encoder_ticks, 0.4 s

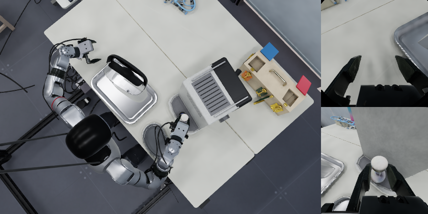R joints -20 -36 -13 -33 41 68 9, 334 -151 126, 83 39 -39, 43 -90 -1, 32. L joints 4 59 28 19 -17 18 -61, 256 374 55, 72 -25 -65, -43 -89 -13, 82. Camera 163 -183 1356, 10 11 -99, 74 -67 0
1816,1637,1905,1672,2516,2824,2155,32,2089,2720,2367,2260,1851,2250,1358,82

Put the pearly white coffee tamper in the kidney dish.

2046,1516,1838,1616,2518,2638,2419,0,2089,2720,2367,2260,1851,2250,1358,82
